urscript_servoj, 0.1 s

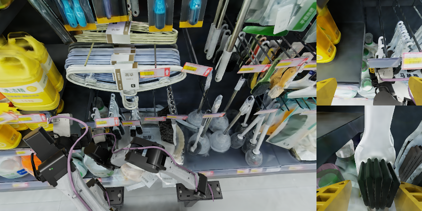R joints 71 138 83 32 57 19, 311 252 344, 95 21 -23, 22 -98 3, 52. L joints 41 40 65 -65 32 24, 191 283 597, 84 3 -55, 4 -100 -1, 94. Camera -161 -26 1245, 57 -3 -82, -6 -100 0
servoj([1.2344, 2.4152, 1.4467, 0.5543, 0.9862, 0.3267]) # right
rq_move(114) # right
servoj([0.7201, 0.7023, 1.1431, -1.1415, 0.5513, 0.4247]) # left
rq_move(0) # left

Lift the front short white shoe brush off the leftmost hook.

servoj([1.2342, 2.4152, 1.4471, 0.5525, 0.9869, 0.3276]) # right
rq_move(222) # right
